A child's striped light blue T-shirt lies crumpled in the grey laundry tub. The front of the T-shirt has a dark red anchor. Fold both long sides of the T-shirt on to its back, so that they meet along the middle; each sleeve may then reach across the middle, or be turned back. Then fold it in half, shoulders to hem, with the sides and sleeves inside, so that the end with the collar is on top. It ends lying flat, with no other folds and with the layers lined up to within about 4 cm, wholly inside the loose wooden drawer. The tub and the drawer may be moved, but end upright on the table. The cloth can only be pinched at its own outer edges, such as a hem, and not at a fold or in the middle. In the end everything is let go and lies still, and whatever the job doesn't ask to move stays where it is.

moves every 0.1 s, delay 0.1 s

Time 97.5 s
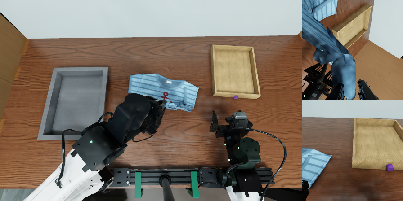C570 R575662300504523597600490498090 L512624295559559555511427568012

L512520481483512508490
L509517485489509505490
L509516485493508504490
L508515484495507504490
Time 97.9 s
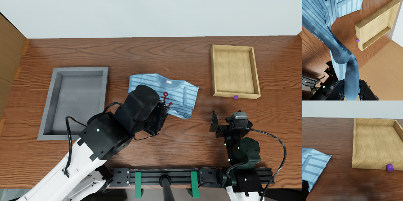C570 R575662300504523597600490498090 L514629291558571539522440577012

L507518483494507505490
L505520486494505505490
L504520488495504505490
L503520489495503505490
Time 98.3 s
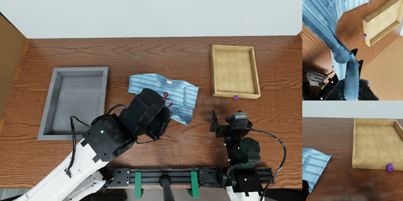C570 R575662300504523597600490498090 L517631287560573533528442577012

L501522490495503506490
L500524490494503506490
L500526490494503507490
L500526489494503507490
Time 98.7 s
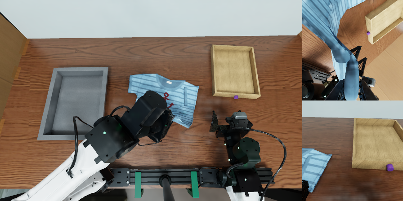C570 R575662300504523597600490498090 L518631285560574531531443576012

L499524491494502506490
L497521493495501505490
L497520495495500505490
L497519495495500505490
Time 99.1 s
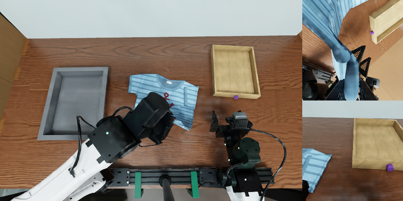C570 R575662300504523597600490498090 L519633283559575529533444576012

L497519495496501505490
L497519495496501505490
L498515496496500504490
L499509498498500502490
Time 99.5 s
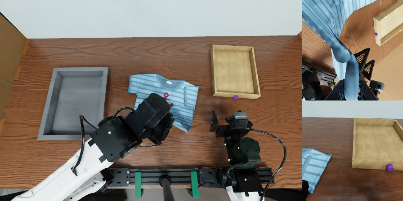C570 R575662300504523597600490498090 L518636283557577527535447578012

L500504499
hold
hold
hold
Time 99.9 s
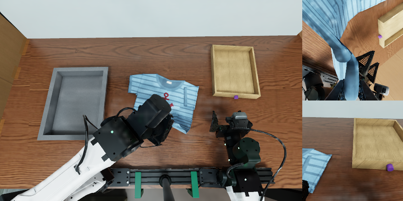C570 R575662300504523597600490498090 L518638282556579526536449578012

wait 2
L504480514506499496490
L509460528512498492490
L514443540519499489490
L514434548524499488490
